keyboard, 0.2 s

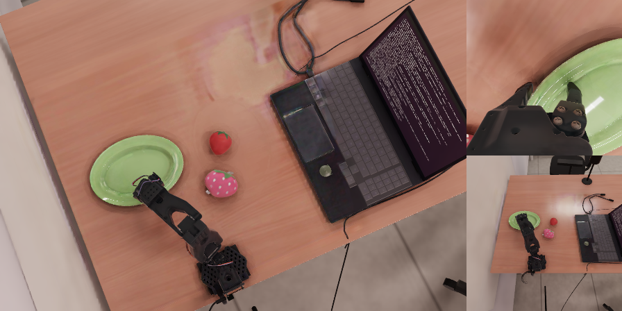R -190 1568 240, -1 100 0, -88 -1 47, 39. Camera 1587, 0 98 21, 100 0 0

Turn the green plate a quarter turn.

> d6 w2 q5 x1
